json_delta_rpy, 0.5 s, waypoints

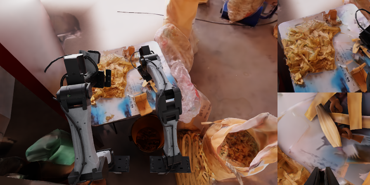R 482 -29 115, 29 8 -95, -78 -56 -28, 9. L 307 178 399, 77 -7 -63, -10 -100 -1, 98. Camera -101 0 974, 48 1 -88, 1 -100 0

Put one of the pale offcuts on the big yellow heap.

{"right": {"position": {"x": 43.2, "y": 209.9, "z": -1.5}, "rotation": {"roll": 11.5, "pitch": -15.1, "yaw": 5.9}, "grip": 0.04}, "left": {"position": {"x": 0.0, "y": 0.0, "z": 0.1}}}
